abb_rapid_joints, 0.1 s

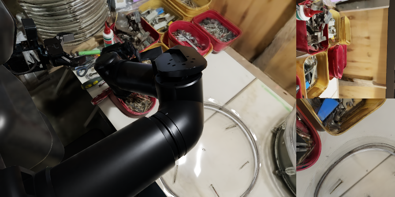R joints -84 -3 121 -104 -162 -50 -86, 363 -2 106, 20 -39 -90, -56 -80 22, 3. L joints 71 11 7 -152 10 4 -1, 261 231 222, 96 -12 -24, -12 -99 1, 107. Camera 167 -280 761, 26 34 -90, 80 -60 0
T_ROB_R: MoveAbsJ [-83.7,-3.4,120.9,-103.6,-161.9,-50.0,-86.4], vmax, fine, tool0;
T_ROB_R: g_MoveTo 2.9;
T_ROB_L: MoveAbsJ [70.6,10.8,6.8,-151.6,10.2,3.9,-0.8], vmax, fine, tool0;
T_ROB_L: g_MoveTo 106.6;

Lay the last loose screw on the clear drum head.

T_ROB_R: MoveAbsJ [-85.8,-3.2,120.8,-104.8,-162.8,-50.5,-86.3], vmax, fine, tool0;
T_ROB_R: g_MoveTo 0.0;
T_ROB_L: g_MoveTo 105.9;
